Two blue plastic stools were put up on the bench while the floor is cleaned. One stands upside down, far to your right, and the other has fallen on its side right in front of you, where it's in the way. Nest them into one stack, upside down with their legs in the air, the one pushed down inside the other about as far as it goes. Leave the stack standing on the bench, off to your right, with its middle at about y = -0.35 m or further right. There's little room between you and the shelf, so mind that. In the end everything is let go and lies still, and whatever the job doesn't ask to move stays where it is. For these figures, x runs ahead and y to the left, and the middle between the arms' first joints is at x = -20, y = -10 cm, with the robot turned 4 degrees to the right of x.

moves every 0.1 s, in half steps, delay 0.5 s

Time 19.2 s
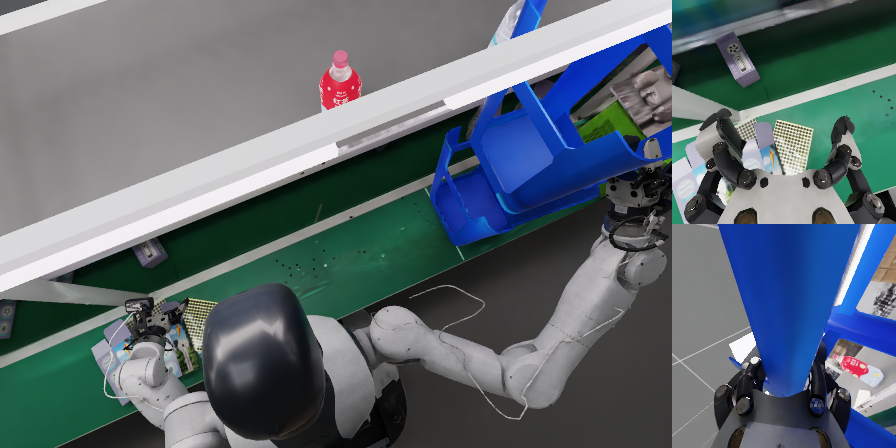C575 R632633322477437574481577560039e604696214 L365779260488558581599501513120e420767152

R500616504
R500616504
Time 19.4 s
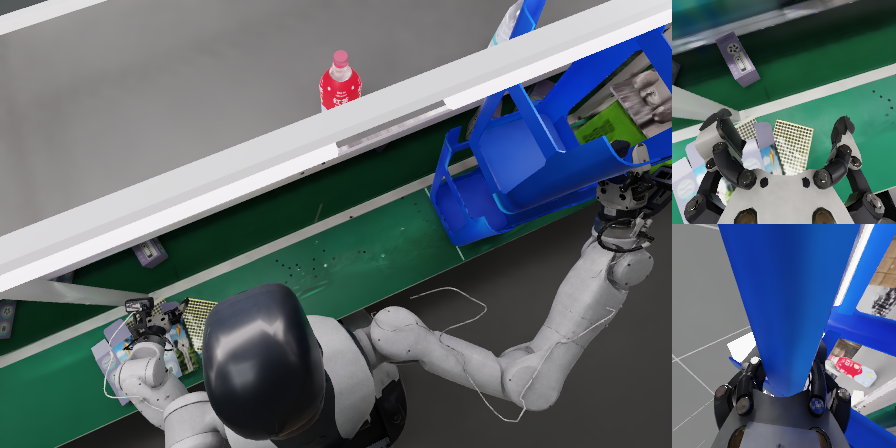C575 R632640322477437574482577561039e604699213 L365779260488558581599501513120e420767152

R498618504
R498616505
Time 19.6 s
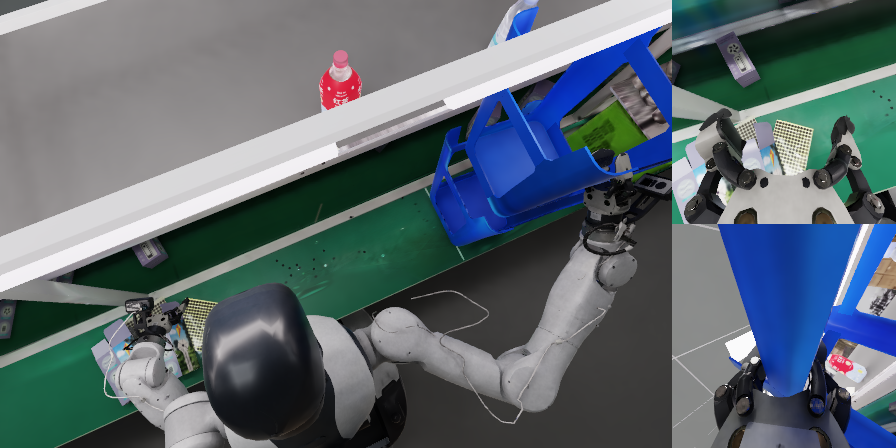C575 R632651322477437574483577561039e604702211 L365779260488558581599501513120e420767152

R497616507
R497616507
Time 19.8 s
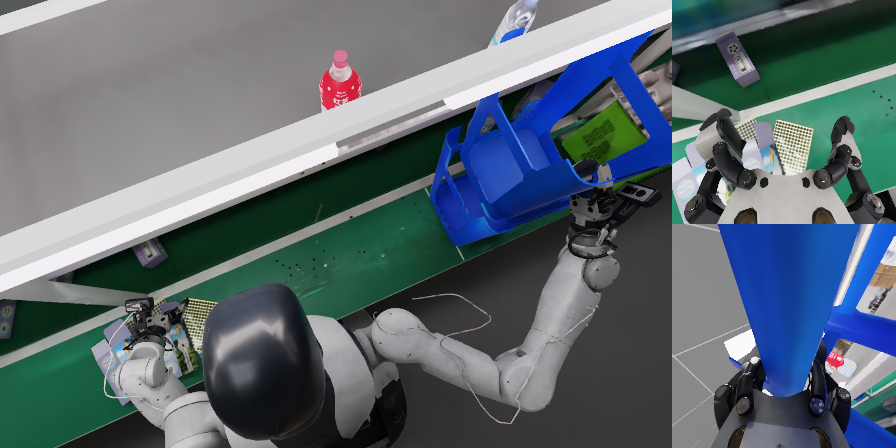C575 R632662322477437574483577561039e604706210 L365779260488558581599501513120e420767152

R497616507
R497604507
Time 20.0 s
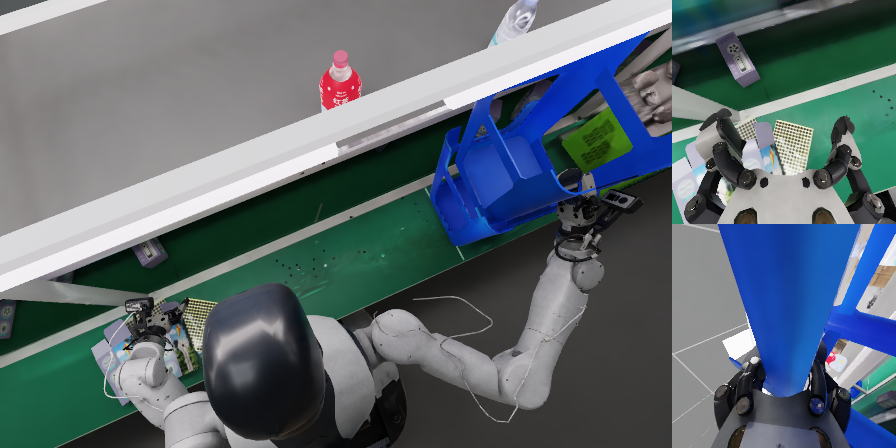C575 R632674322478437574483577561039e604710210 L365779260488558581599501513120e420767152

R497592507
R497574507e493552515
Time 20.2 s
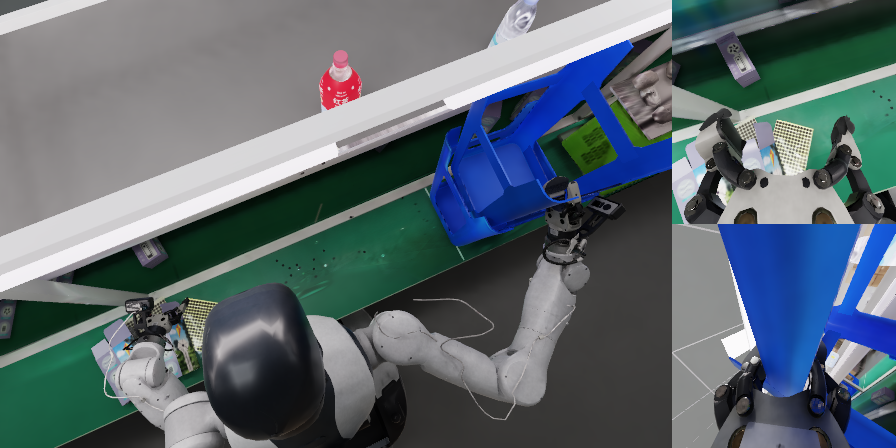C575 R632685322477437574483577561039e604714211 L365779260488558581599501513120e420767152

R499562506e492550514
R499546502
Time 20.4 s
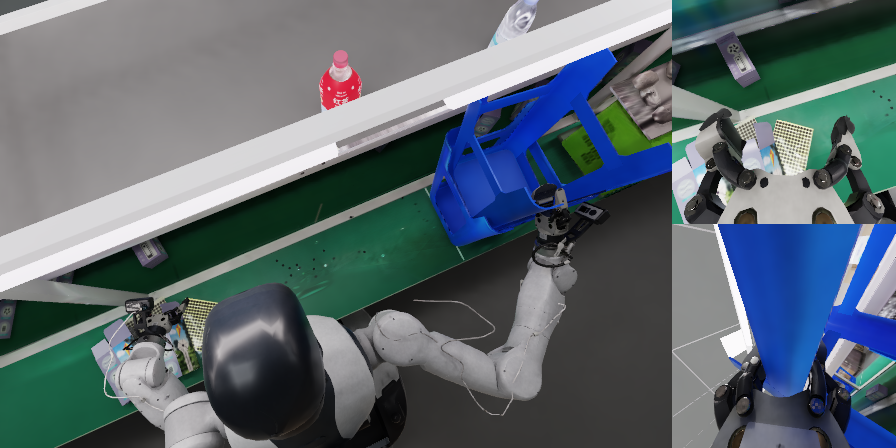C575 R632697322478437574483578561039e604718213 L365779260488558581599501513120e420767152

R497538503
R496530505
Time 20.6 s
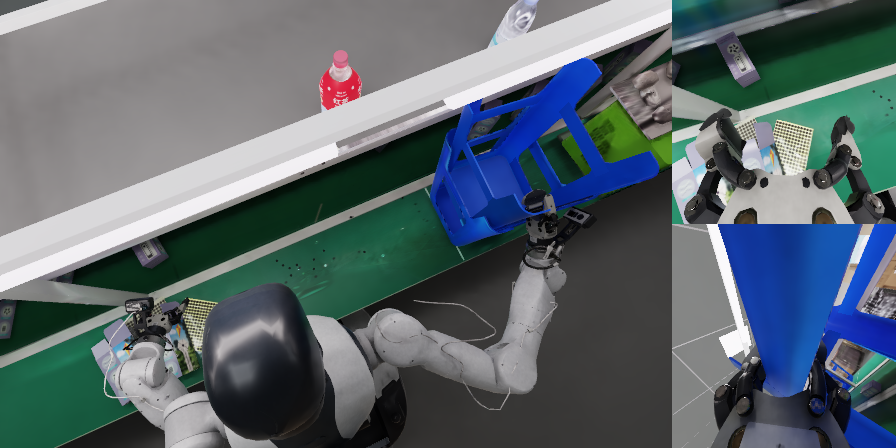C575 R632706323477437574483578561039e604723215 L365779260488558581599501513120e420767152

R496524505
R493516506e492526503
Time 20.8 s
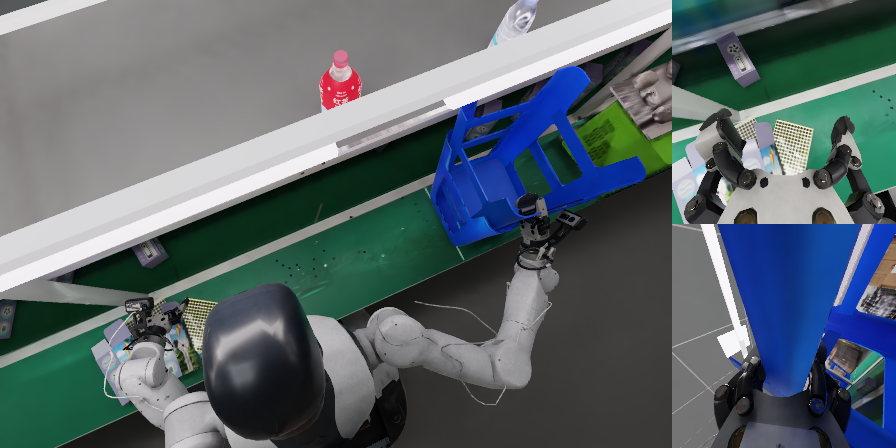C575 R632712323477437574483578560039e603727216 L365779260488558581599501513120e420767152

R493514506e490528502
R495506502
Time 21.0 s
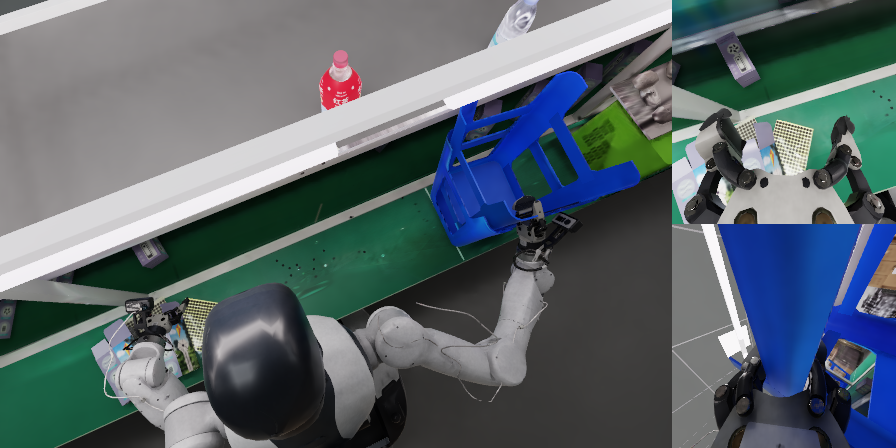C575 R632716323478437574483578561039e602730217 L365779260488558581599501513120e420767152

R494504504
R494504504
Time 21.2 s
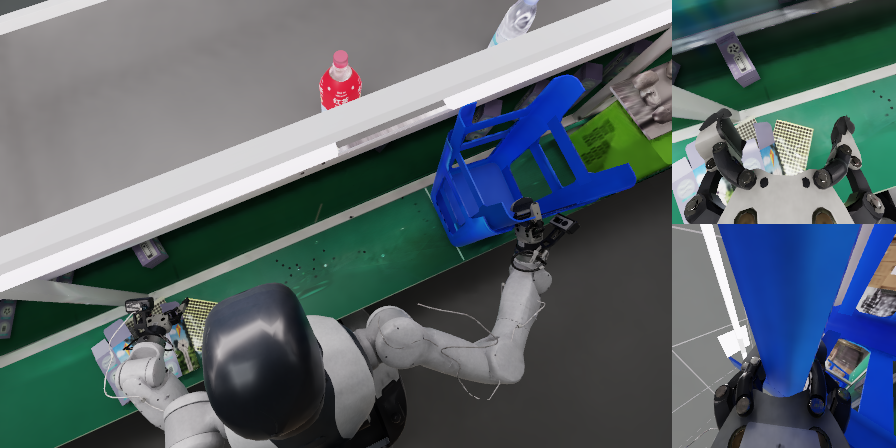C575 R632718323478437574483577561039e602732217 L365779260488558581599501513120e420767152

R494504504
R494504504
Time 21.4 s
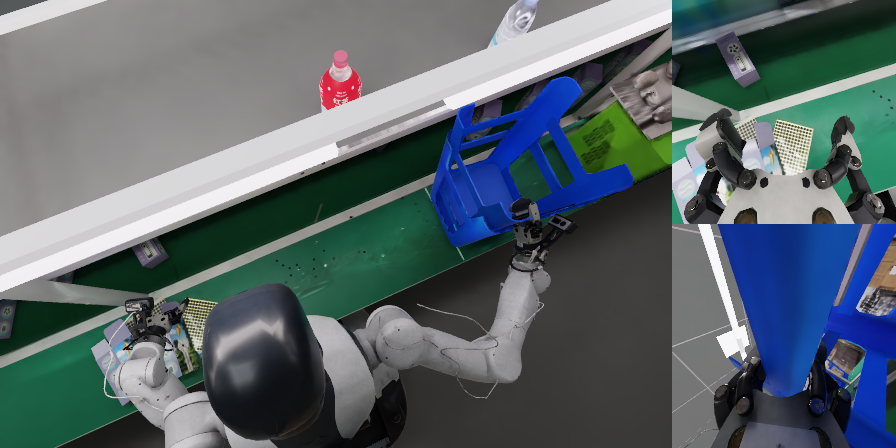C575 R632720323478437575483578560039e601734218 L365779260488558581599501513120e420767152

R494504504
R494504504
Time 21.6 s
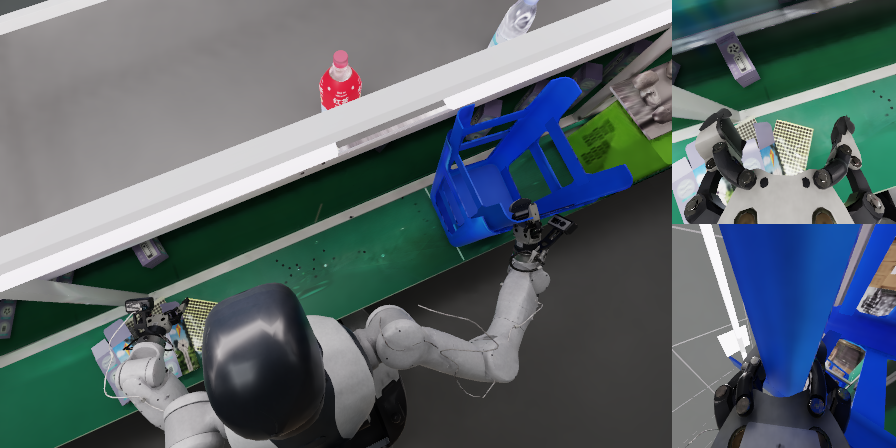C575 R632720323478437574483577561039e601735218 L365779260488558581599501513120e420767152

R494502504
R495502502
R495502502
R497502503
R497502503
hold
R499510502
R500516500
R500516500
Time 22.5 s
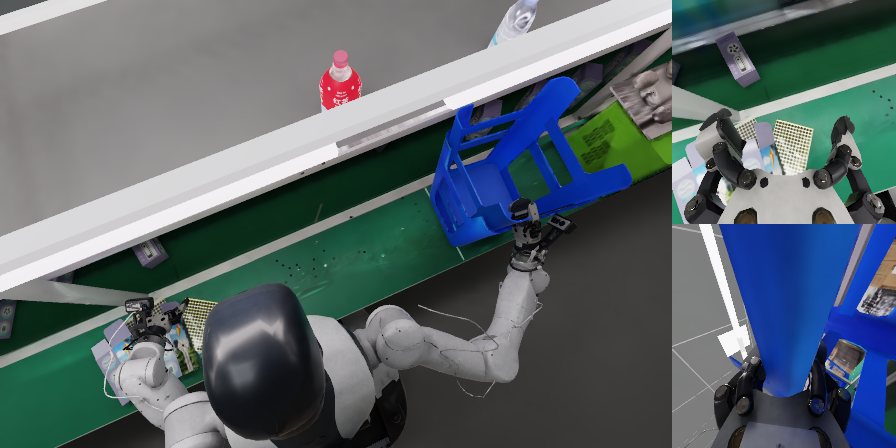C575 R632720323478437574482577561039e601735218 L365779260488558581599501513120e420767152

R500516500
R500516500
R500516500
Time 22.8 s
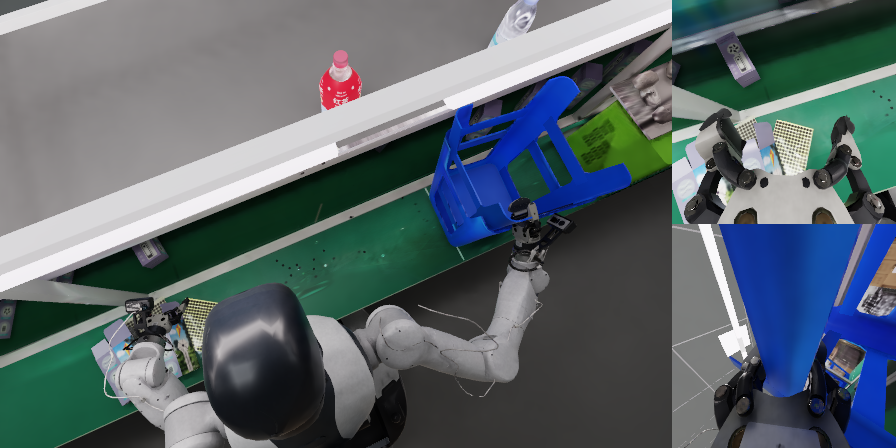C575 R632720323478436574482577561039e601735218 L365779260488558581599501513120e420767152

R500516500
R500516500
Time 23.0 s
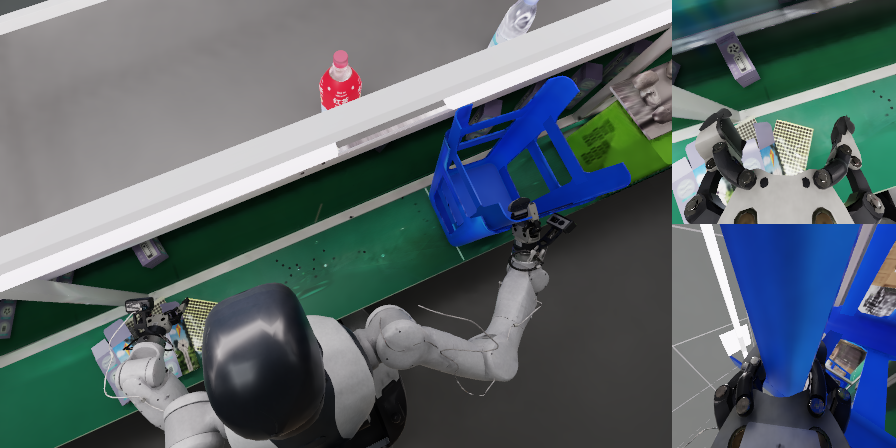C575 R632720323477436573482577562039e601735219 L365779260488558581599501513120e420767152

R500516500
R500516500
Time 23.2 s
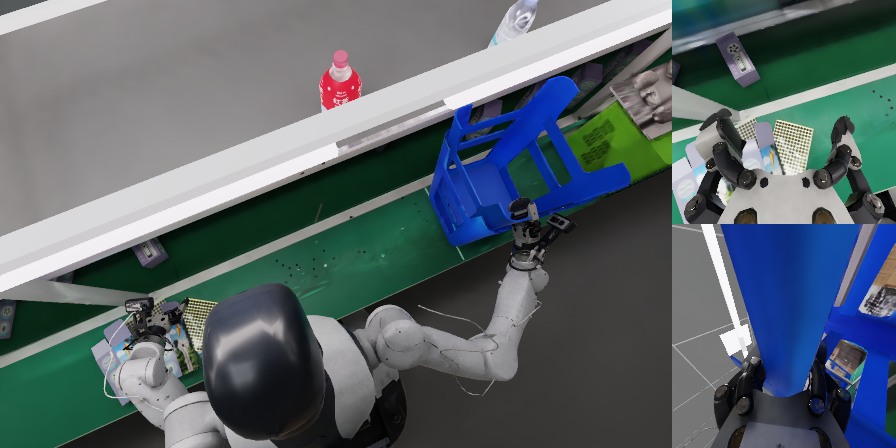C575 R632720323478435573482576562039e601735219 L365779260488558581599501513120e420767152

R500516500
R500516500
R500516500
R500516500
R500516500
R500508500497500501525
R500500500500500500525
R508510488500504500521
R518520475501510498505
R529540454498518499500e477532468
R538554440498522499500e467542461
R546554431501526503500
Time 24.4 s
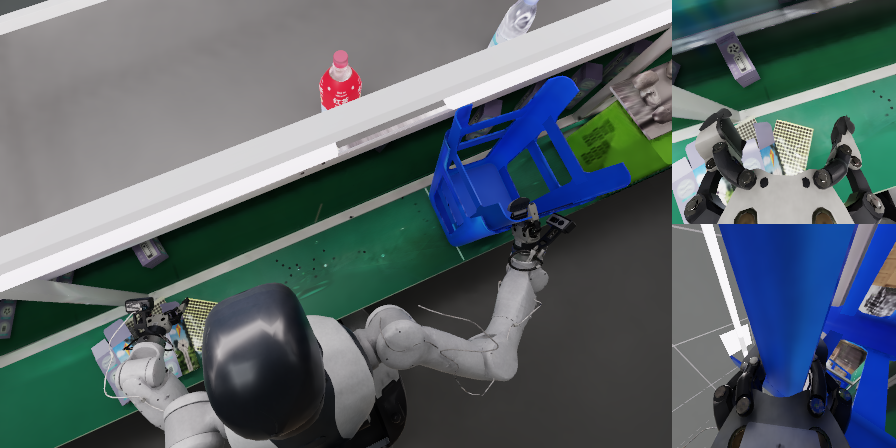C575 R631720324477436573481576562058e601736219 L365779260488558581599501513120e420767152

R543554434500526500500
R533548447498520499500
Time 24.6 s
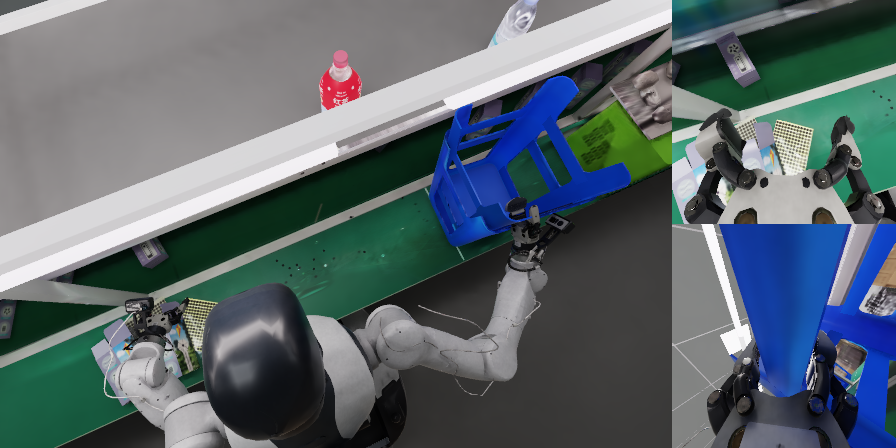C575 R632721322479435573483576563062e600737217 L365779260488558581599501513120e420767152

R528540458497516501500e472534485
R516522479498510499500e479526493
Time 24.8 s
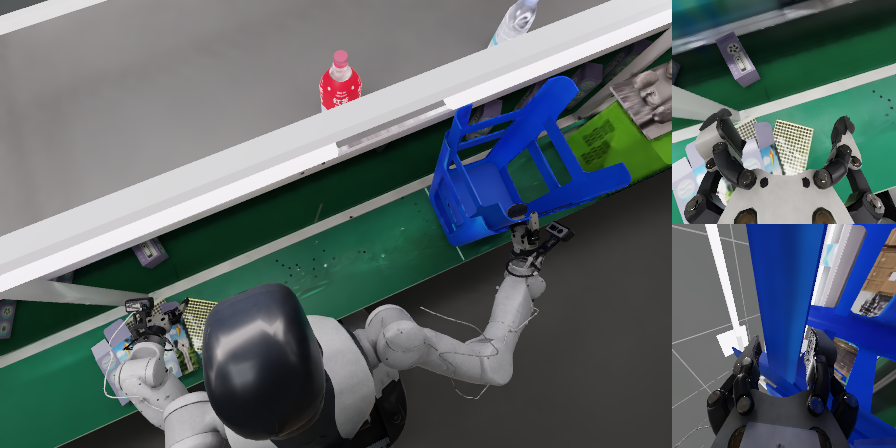C575 R635727316484436575487576563062e597740214 L365779260488558581599501513120e420767152

R513506486502506501500
R506500496
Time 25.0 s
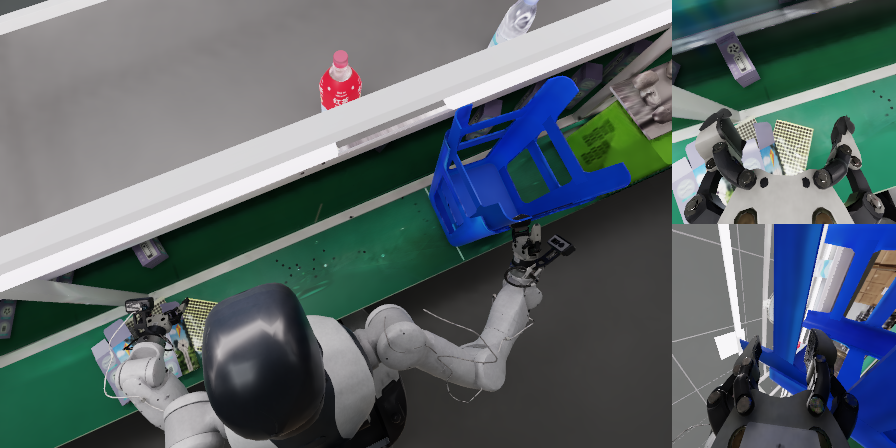C575 R639731310491435575493576565062e595743211 L365779260488558581599501513120e420767152

R506502496
R506502496
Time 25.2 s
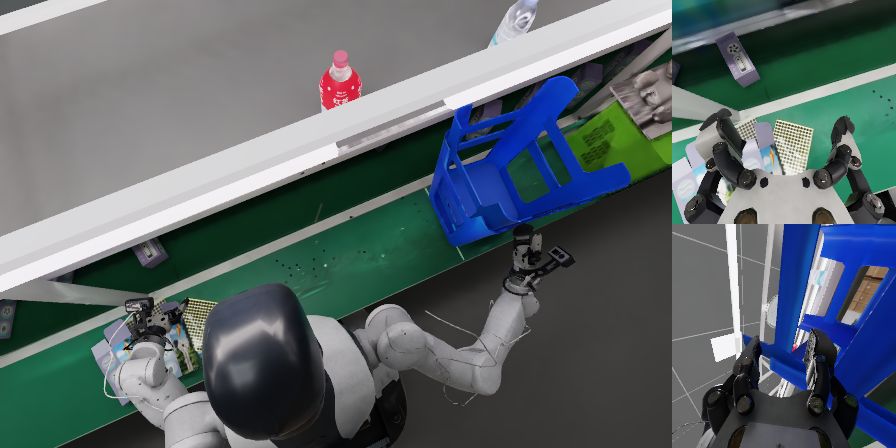C575 R641736306494436577496577564062e592746209 L365779260488558581599501513120e420767152

R503502497
R503502497
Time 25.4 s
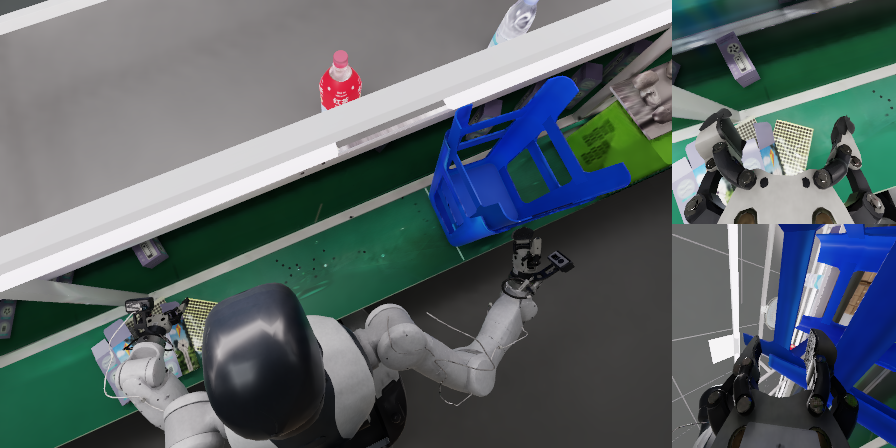C575 R642736305495435576497576565062e591747209 L365779260488558581599501513120e420767152

hold
hold
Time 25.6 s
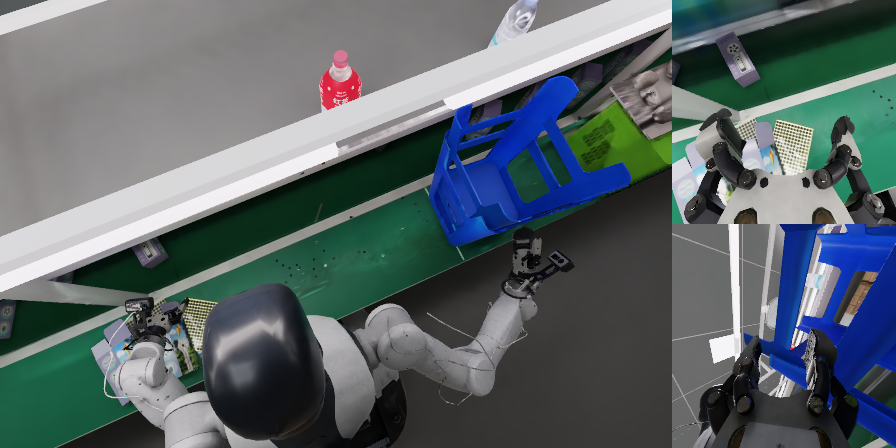C575 R642736305495435576496576565062e591748209 L365779260488558581599501513120e420767152

hold
hold
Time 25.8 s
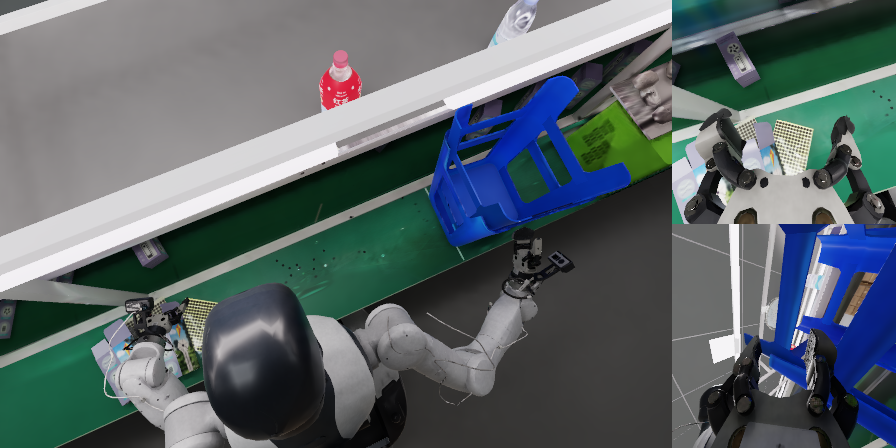C575 R642736305496435576497576565062e591748209 L365779260488558581599501513120e420767152

hold
hold
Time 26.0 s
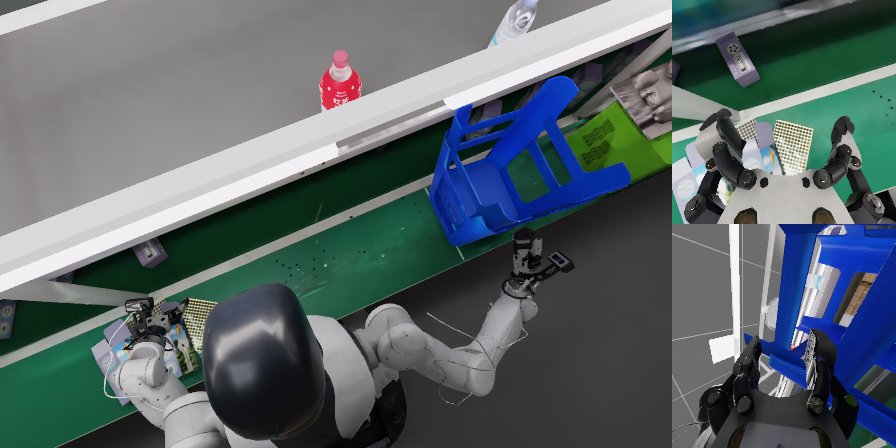C575 R643736305496435576497576565062e591748209 L365779260488558581599501513120e420767152

hold
hold
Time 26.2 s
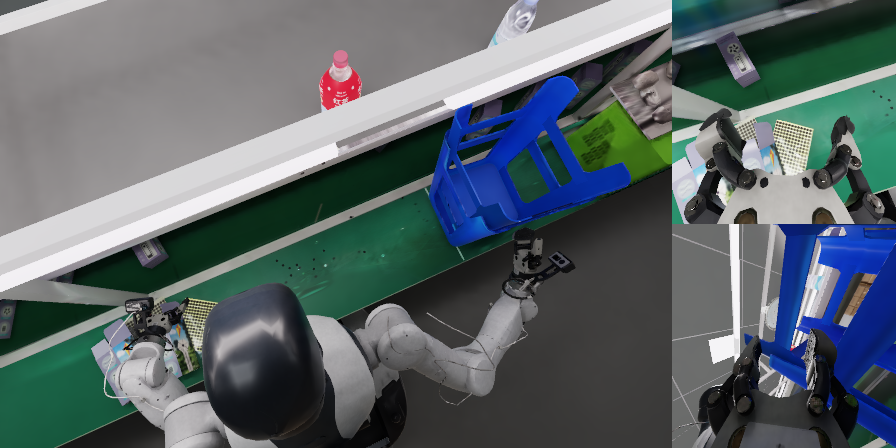C575 R643736305496435576497576565062e591748209 L365779260488558581599501513120e420767152

hold
hold
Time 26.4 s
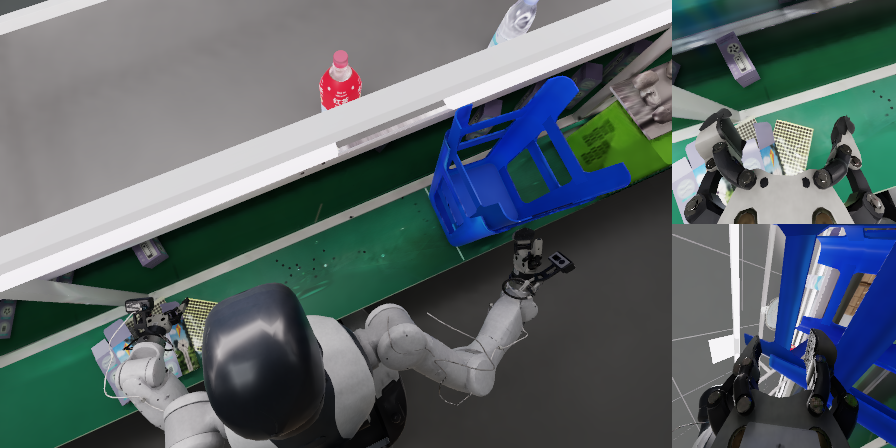C575 R643736305496435576497576565062e591748209 L365779260488558581599501513120e420767152

hold
hold
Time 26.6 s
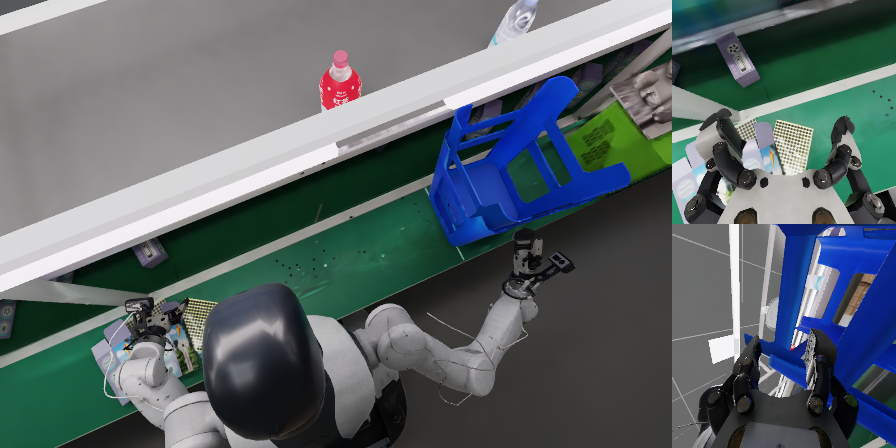C575 R643736305496435576497576565062e591748209 L365779260488558581599501513120e420767152

hold
hold
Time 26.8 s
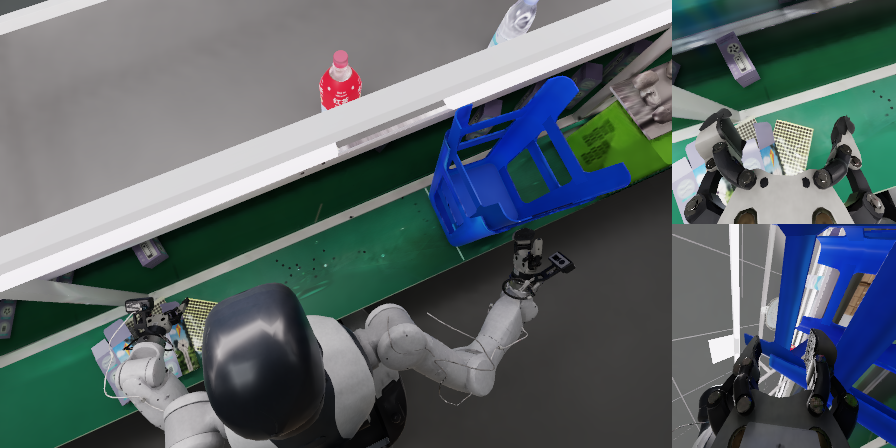C575 R643736305496435576497576565062e591748209 L365779260488558581599501513120e420767152

done
